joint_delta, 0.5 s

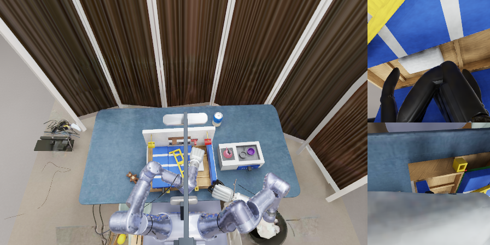R joints 34 -81 -34 -85 -117 97 -72, 215 -182 138, 49 24 -84, -3 97 26, 18, tips -16 96 117, -32 113 143, -31 77 88, -46 80 76, -61 81 63. L joints -95 -115 -32 -80 -9 77 73, 381 -107 100, -13 -36 -92, 94 -35 0, 99, tips 27 71 135, 40 157 140, 32 81 73, 48 82 65, 64 82 55. Camera -92 9 1389, 51 -2 -86, -3 -100 0

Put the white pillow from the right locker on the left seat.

R500500500500500500500482t500500500i500500500m500500500l500500500 L490444539556516496455464t499505498i501491502m500500500
